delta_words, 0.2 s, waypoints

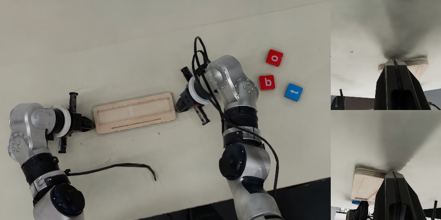R 30 1001 253, -45 88 -17, 53 11 -84, 0. L -162 1002 215, 51 85 13, -1 -14 99, 0. Camera 1013, 0 97 24, 100 0 0

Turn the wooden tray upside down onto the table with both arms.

R left 7 up 1 away 5 tipnear 3 cw 7 L right 4 away 6 tipnear 3 ccw 4 tipleft 2
